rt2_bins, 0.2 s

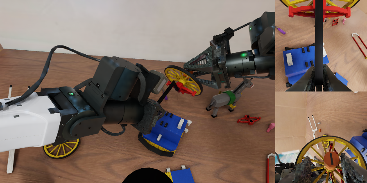R 364 -113 262, 21 86 -46, 13 -50 -86, 39. L 269 -36 200, 48 -67 -56, -66 -70 26, 8. Camera -25 2 567, 70 4 -71, 9 -100 3

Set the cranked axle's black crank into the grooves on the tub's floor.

0 125 120 133 128 129 128 147 127 128 127 129 128 129 255
